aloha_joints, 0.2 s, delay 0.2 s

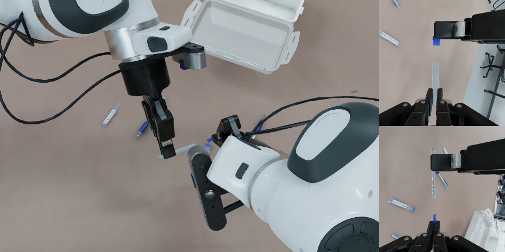R joints 32 -2 32 -145 -89 156 34, 276 -66 167, 64 29 -71, 67 24 70, 3. L joints -6 31 -46 -111 -23 115 29, 253 30 170, -66 -24 -71, -64 -29 71, 10. Camera 0 -3 799, 43 -1 -90, 0 -100 1
[-0.103, 0.537, -0.801, -1.938, -0.395, 2.000, 0.502, 0.11, 0.555, -0.034, 0.558, -2.525, -1.560, 2.716, 0.588, 0.04]

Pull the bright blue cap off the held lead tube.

[-0.103, 0.537, -0.801, -1.937, -0.395, 2.000, 0.502, 0.09, 0.526, -0.111, 0.454, -2.608, -1.225, 2.777, 0.174, 0.00]
